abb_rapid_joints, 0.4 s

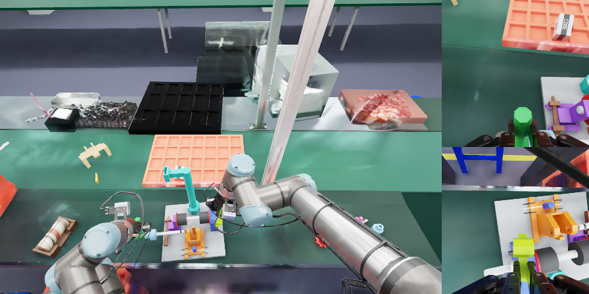R joints 112 -91 118 -123 -79 22, 363 38 152, 2 21 -98, -1 98 21, 12. L joints 42 -154 156 -109 -65 -233, 302 336 137, 50 7 -86, 16 -99 2, 20. Camera -59 10 974, 68 4 -73, 5 -100 0
T_ROB_R: MoveAbsJ [112.1,-90.9,118.4,-122.9,-79.2,22.0], vmax, fine, tool0;
T_ROB_R: g_MoveTo 11.6;
T_ROB_L: MoveAbsJ [42.0,-154.4,155.6,-109.3,-65.2,-233.3], vmax, fine, tool0;
T_ROB_L: g_MoveTo 20.1;

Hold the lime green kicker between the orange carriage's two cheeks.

T_ROB_R: MoveAbsJ [116.5,-88.6,116.7,-125.3,-79.9,24.2], vmax, fine, tool0;
T_ROB_R: g_MoveTo 0.0;
T_ROB_L: g_MoveTo 0.0;
